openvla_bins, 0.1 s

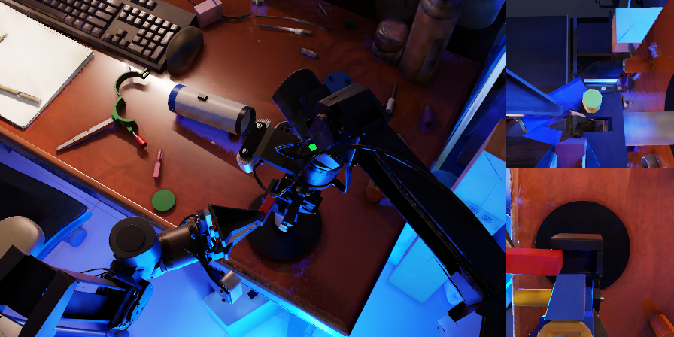R 67 35 809, -17 39 91, 44 -79 42, 24. L 5 75 819, 94 -32 16, 1 46 89, 17. Camera 879, -3 -48 -88

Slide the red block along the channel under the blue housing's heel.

128 128 128 128 128 128 0 130 125 129 128 127 128 0
